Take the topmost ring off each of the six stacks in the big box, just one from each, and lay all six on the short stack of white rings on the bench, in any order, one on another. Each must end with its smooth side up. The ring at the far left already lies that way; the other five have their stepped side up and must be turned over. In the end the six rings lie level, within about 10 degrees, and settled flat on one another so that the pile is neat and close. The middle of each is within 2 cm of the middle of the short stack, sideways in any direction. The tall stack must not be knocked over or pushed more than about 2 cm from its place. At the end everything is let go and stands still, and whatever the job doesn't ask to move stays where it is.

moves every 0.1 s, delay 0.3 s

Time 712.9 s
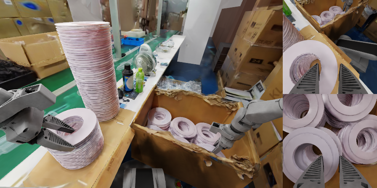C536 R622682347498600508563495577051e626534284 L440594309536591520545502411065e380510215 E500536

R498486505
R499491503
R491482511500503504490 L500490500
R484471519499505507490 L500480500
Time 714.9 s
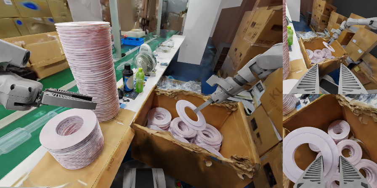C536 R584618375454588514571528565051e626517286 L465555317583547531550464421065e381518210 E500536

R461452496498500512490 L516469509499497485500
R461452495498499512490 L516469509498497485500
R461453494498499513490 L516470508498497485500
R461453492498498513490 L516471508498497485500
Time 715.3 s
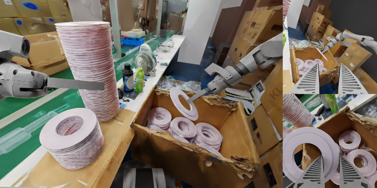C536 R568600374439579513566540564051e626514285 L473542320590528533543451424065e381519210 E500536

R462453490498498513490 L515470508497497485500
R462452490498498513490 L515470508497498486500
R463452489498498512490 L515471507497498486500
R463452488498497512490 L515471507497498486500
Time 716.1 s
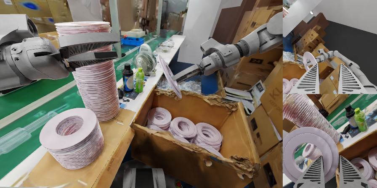C536 R538564368416554506545563564051e625509286 L485517326592491539522430432065e380520213 E500536

R467452485498496512490 L512472506496498487500
R466451484498496513490 L512471505496498487500
R468452484498496512490 L511471505496499487500
R469453485498496511490 L510472504496499488500
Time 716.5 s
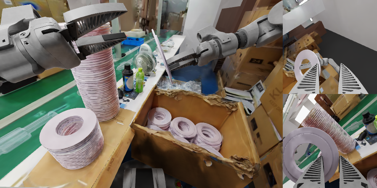C536 R525545363408538501530572563051e625508287 L490504328587476543510423437065e379520216 E500536

R473458487498496510490 L509475504496499490500
R478465488498496509490 L508479503496499491500
R484474491498497507490 L506485503497499493500
R488481493499498505490 L504490502498499495500
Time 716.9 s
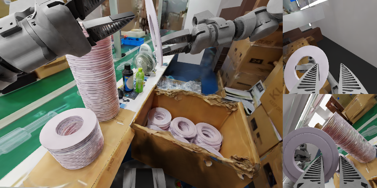C536 R512526357403522495514577562051e623506288 L494493330581464547497419442065e378520219 E500536

R493489496499499503490 L502495502498500497500
R497495498
R499497499
R499497499
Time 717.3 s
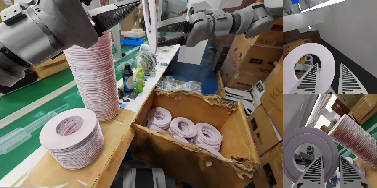C536 R507517354401514491506579561051e622505289 L496487331577459549490417445065e378520222 E500536

R499497499
R499497499
R499497500
R499497500
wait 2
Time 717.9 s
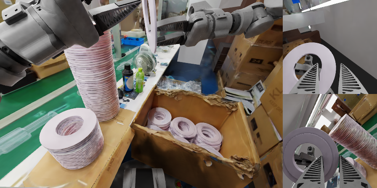C536 R506516354401514491506579561051e622505289 L497487331577458549490417446065e378520222 E500536

L502500500500500500512
L503500500500500500511
L504499500500500500506
L505499501
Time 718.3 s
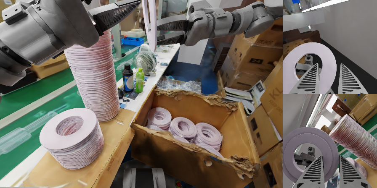C536 R506516354401514491506579561051e622505289 L497487331577458549490417446068e378520222 E500536

L505499500
L504499500
L503499500
L504499500
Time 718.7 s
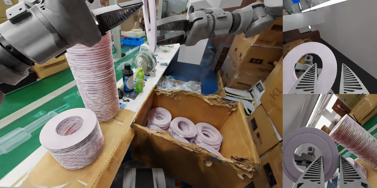C536 R506516354401513491505579560051e622505289 L498486332577459549490417446075e378519224 E500536

L505499500501500501500
L505499500
L504499500
L503499500
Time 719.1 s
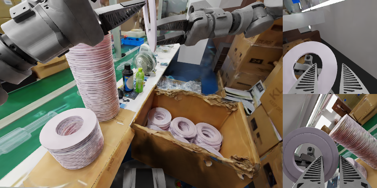C536 R506516354401513491505579560051e622505289 L499486332577459549490417446075e377519225 E500536

L504499499
L505499499
L505499499
L505499499
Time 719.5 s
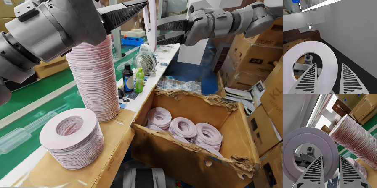C536 R506516354401513491505579560051e622505289 L501486332577459549490417446075e377519227 E500536

L504499499
L504499499
L504499499
L504499499
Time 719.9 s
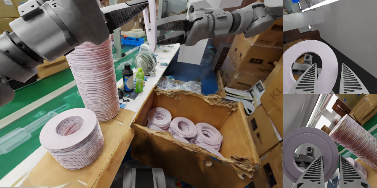C536 R506516354401513491505579560051e622505289 L502486332577459549490417446075e377518229 E500536

L503499499500501500466
L501500499500501500466
L500500499500500500484
L501500499500500500487
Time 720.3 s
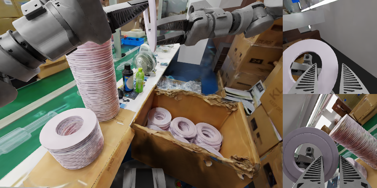C536 R506516354401513491505579560051e622505289 L503485332577459549490417445066e377518230 E500536

L501500499500500500487
L501500499500500500487
R500500500501500500526
R500500500501500500526
R506496501500501500517
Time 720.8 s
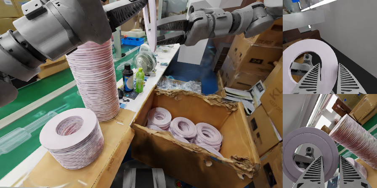C536 R506516353401513491505580560051e622505289 L503485332577459549490417446054e377518230 E500536

R512493502 L500500499500500500489
R521487503501503499500 L500500500500500500489
R527485504501504498500 L500500500500500500489
R518490503501503499500
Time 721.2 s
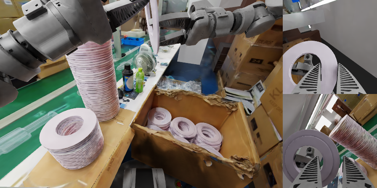C536 R507515353401513491505580560075e623505289 L504486332577459549490417446052e377518230 E500536

R506498502
R502503501
R501503501
R501503501
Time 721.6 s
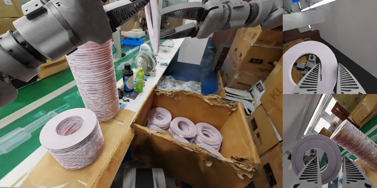C536 R514509354401513495507579560075e624504286 L504486332577459549490417446052e377518230 E500536

R501503501
R501503501
R501503501
R501503501
R501503501
R500502501
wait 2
R500507506500501498500e499500503
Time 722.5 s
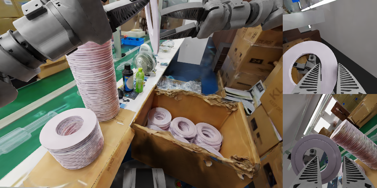C536 R515510354401513495508579561075e624504286 L504486332577459549490417446052e377518230 E500536

R500525522500504495500e496502507
R501550543500508491500e493506514
R504575561500512487500e490511520
R509598574500515483500e487516524
R516617580501516480500e483522528
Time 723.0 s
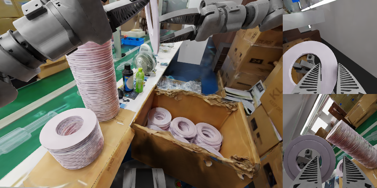C536 R515517361402519499515578560075e623505288 L504486332577459549490417446052e377518230 E500536

R523632581501517477500e480529531
R530642577501517475500e477537531
R537649567501517475500e475544528
R542649555501516475500e474549524
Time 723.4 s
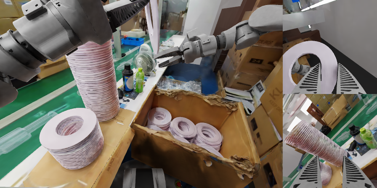C536 R522557392412543521547569555075e618512297 L504486332577459549490417446052e377518230 E500536

R544643542502515475500e472552519
R543632529502514476500e472554513
R539618516502512478500e473554507
R534603505502511481500e474552501
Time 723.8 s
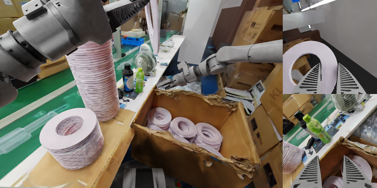C536 R540615420442570542581543540075e608528308 L504486332577459549490417446052e377518230 E500536

R528586497502509484500e478546497
R522568492502507488500e481538495
R514549491502505491500e486529494
R508530492501503495500e491518496
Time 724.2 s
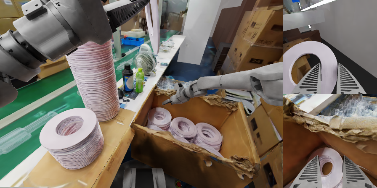C536 R558658427475581553596514525075e598547311 L504486332577459549490417446052e377518230 E500536

R501514495e495508498
R499504499
R499503499
R500503498
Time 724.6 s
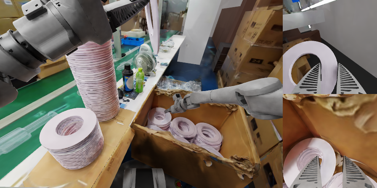C536 R564675425487582556598502519075e593557309 L504486332577459549490417446052e377518230 E500536

R500503497
R500503497
R500503498
R500503498
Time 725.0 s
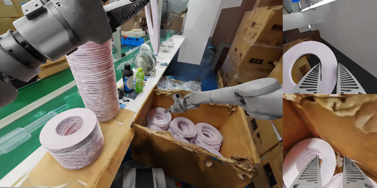C536 R563675426487582556598502519075e593558309 L504486332577459549490417446052e377518230 E500536

R500503498
R500503498
R500503498
R500503498
R499502499
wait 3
